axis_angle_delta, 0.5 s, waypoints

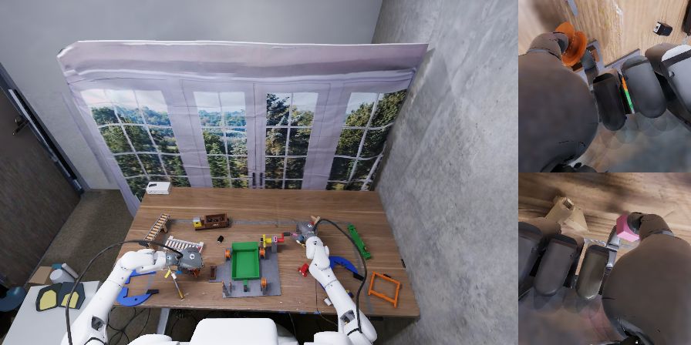R 647 -227 38, 10 22 -97, -88 48 2, 9, tips -66 -153 222, -66 -169 224, -35 -148 128, -15 -150 123, 1 -156 117. L 437 265 80, 22 15 -96, 58 -82 0, 17, tips -55 157 218, -55 183 219, -27 155 120, -5 155 118, 13 161 109. Camera -129 -55 1312, 70 1 -71, 1 -100 -1

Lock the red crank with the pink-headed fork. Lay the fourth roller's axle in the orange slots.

right position: 0.3 1.2 9.2; rotation: -0.57 -0.52 0.63 14.2; gripper: 0.0; thumb: 0.0 0.0 0.0; index: 0.0 0.0 0.0; middle: 0.0 0.0 0.0
left position: -2.4 -6.6 4.1; rotation: 0.12 -0.38 -0.92 15.2; gripper: 0.0; middle: 0.0 0.0 0.0; little: 0.0 0.0 0.0
